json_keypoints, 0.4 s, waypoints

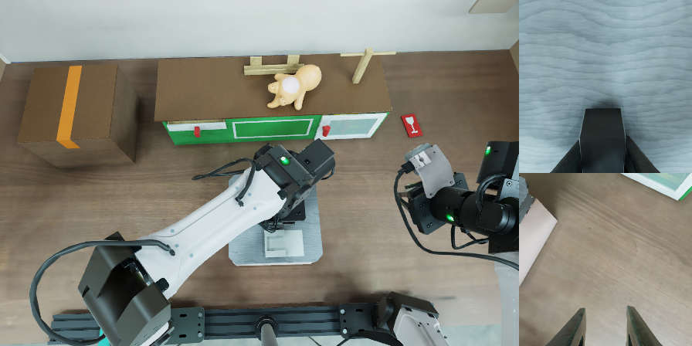R 227 -255 230, 45 22 -87, 45 -89 1, 21. L 216 -10 142, 0 1 -100, 0 -100 -1, 20. Camera 68 28 791, 35 -1 -94, -3 -100 0
{"right": {"points": [173.5, -281.8, 333.6, 218.1, -236.6, 229.7, 236.9, -273.5, 229.9]}, "left": {"points": [216.0, -11.0, 262.4, 216.1, -30.2, 142.3, 216.0, 9.7, 142.5]}}

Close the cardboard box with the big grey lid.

{"right": {"points": [173.5, -281.8, 333.6, 217.9, -236.3, 229.7, 237.0, -273.8, 230.0]}, "left": {"points": [214.2, -11.0, 257.3, 216.7, -25.6, 137.4, 216.6, 3.3, 137.4]}}
